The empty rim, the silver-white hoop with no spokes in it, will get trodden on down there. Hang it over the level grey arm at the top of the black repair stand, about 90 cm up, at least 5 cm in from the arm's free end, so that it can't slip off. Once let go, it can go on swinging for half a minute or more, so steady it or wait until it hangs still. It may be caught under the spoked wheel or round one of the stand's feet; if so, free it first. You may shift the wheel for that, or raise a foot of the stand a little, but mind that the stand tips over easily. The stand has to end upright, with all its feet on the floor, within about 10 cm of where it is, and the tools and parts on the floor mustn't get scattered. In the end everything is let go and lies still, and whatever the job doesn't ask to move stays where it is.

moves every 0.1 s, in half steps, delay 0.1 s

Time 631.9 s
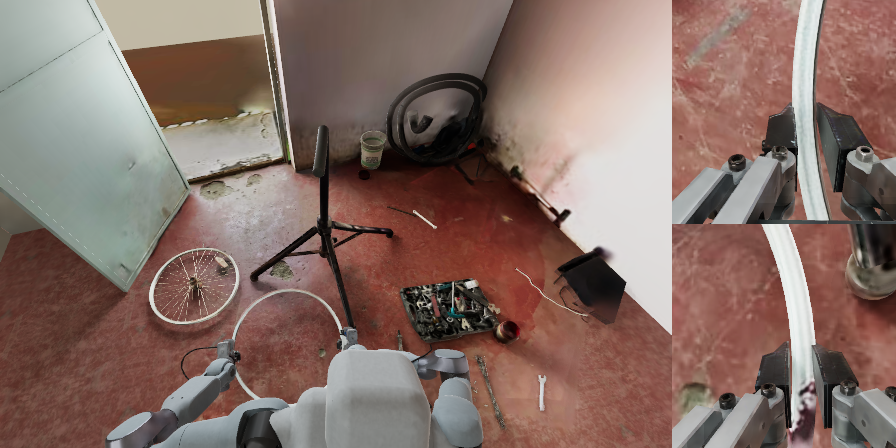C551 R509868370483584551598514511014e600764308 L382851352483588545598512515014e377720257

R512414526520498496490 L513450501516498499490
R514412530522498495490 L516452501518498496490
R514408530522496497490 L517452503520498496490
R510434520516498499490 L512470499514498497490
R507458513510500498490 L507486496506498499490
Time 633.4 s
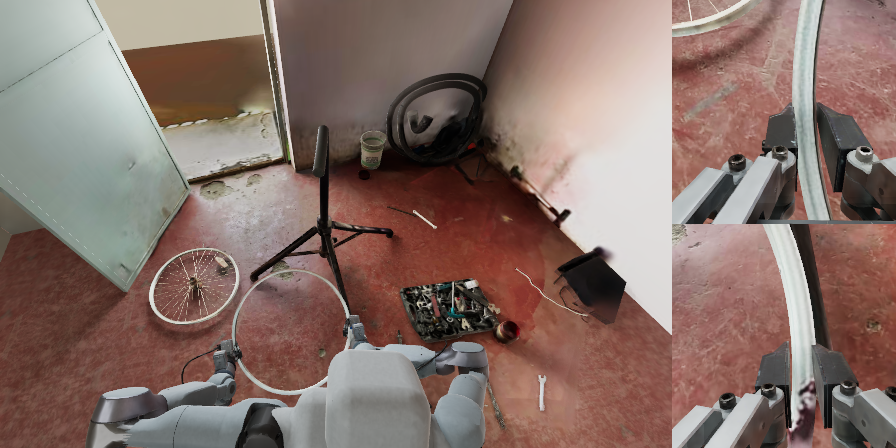C551 R516833381484567573598504518014e612754310 L389830355485571568598502520014e375699269

R502466510508498500490 L504488499506498499490
R502472510508498500490 L504492499
R502472508508500498490 L504494497504498499490
R502468510508500498490 L504490499506498499490
R501464512508498500490 L504490499506496499490
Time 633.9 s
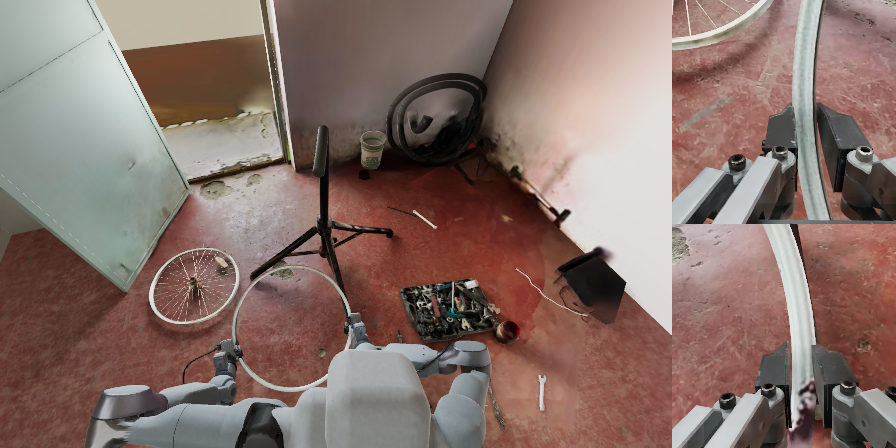C551 R517827383485562577598501519014e613752311 L391827357485568572598500521014e375698270

R502466510508498500490 L504490501506498499490
R502464510508498498490 L504488501505498497490
R502466510508498498490 L504488499505498497490
R502472508508500500490 L504492499
R503474505508500498490 L504494499504498499490
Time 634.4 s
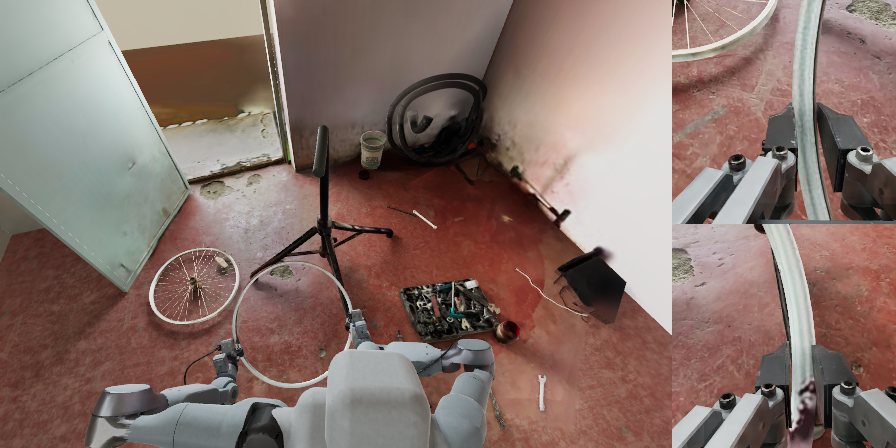C551 R518820386484558580598499520014e615750312 L392823358485564576598497522014e375698271

R502468508508500498490 L504490501506498499490e499508488
R502464510508498500490 L506488501508498498490
R502464512508498500490 L507486505508498498490
R502466512508498500490 L507490503505496497490
R502464510510498498490 L505488503506496499490
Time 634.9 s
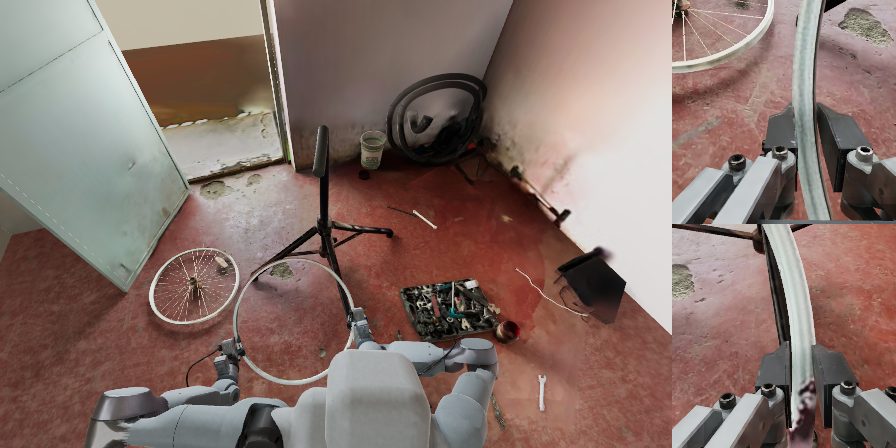C551 R519813388484553583598497521014e617748312 L394820359485559579597495522014e375699269

R501470506508500498490 L502490502
R499470506506500501490 L502492502506498499490
R500466508508498500490 L505488503507498496490
R502464510508498500490 L505488503507498496490
R502466510508498498490 L505488505506498499490
